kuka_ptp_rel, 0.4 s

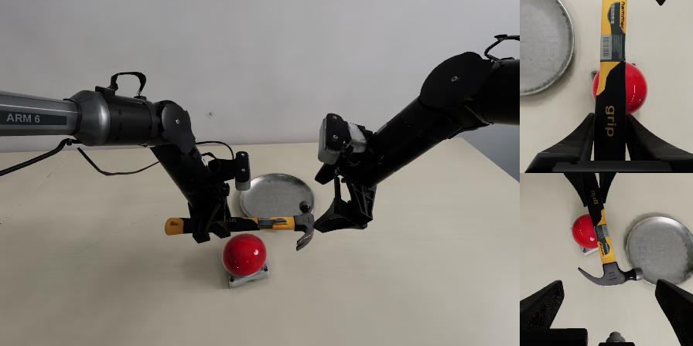R joints 10 82 -56 33 55 -77, 265 -116 186, 15 52 -84, 97 -22 4, 100. L joints -32 106 -71 -20 55 67, 279 59 113, -3 -28 -96, -100 -2 3, 31. Camera -13 -13 477, 77 0 -64, -2 -100 -3

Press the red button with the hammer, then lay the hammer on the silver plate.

R: PTP_REL {A1 0.23, A2 3.77, A3 -2.39, A4 1.99, A5 1.52, A6 -4.11}
L: PTP_REL {A1 0.20, A2 0.08, A3 0.03, A4 -0.42, A5 -0.23, A6 0.82}
L: GRIP(0.0)
